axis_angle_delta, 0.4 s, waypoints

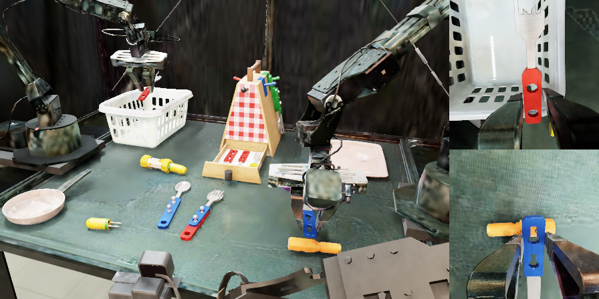R -180 -218 69, -6 1 -100, -18 98 2, 22. L 168 282 176, 34 -2 -94, 2 -100 2, 19. Camera -727 -251 432, 87 29 -40, 32 -95 0

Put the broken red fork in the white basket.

right position: 0.0 0.0 0.0; rotation: -0.75 -0.66 -0.07 0.1; gripper: 0.0
left position: 0.9 0.4 -3.1; rotation: 0.75 -0.11 -0.65 1.1; gripper: 0.0
